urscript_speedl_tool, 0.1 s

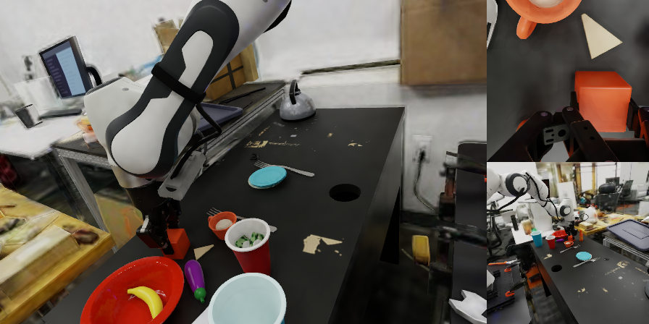R -250 415 494, 1 100 -1, -20 0 -98, 45. Camera 445, -11 46 88, 97 22 0

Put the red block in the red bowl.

speedl(in_tool([0.000, -0.002, -0.050, 0.00, 0.00, 0.00]), a=5)
rq_move(241)
